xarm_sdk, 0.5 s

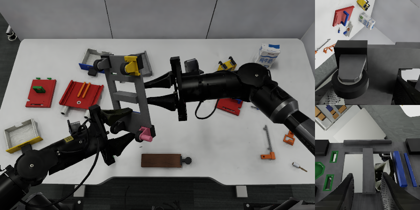R 248 42 349, -1 98 -21, -64 -17 -75, 30. L 196 88 293, 55 -77 -31, 64 16 75, 57. Camera -14 16 840, 43 1 -90, 2 -100 0
right.set_servo_cartesian([247.9, 42.0, 349.3, -105.9, 38.7, -9.6])
right.set_gripper_position(256)
left.set_servo_cartesian([195.8, 88.3, 293.3, 112.4, 36.1, 49.3])
left.set_gripper_position(484)

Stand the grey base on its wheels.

right.set_servo_cartesian([247.3, 55.0, 346.6, -105.0, 39.3, -8.9])
right.set_gripper_position(261)
left.set_servo_cartesian([196.0, 88.4, 293.3, 112.3, 36.1, 49.3])
left.set_gripper_position(134)
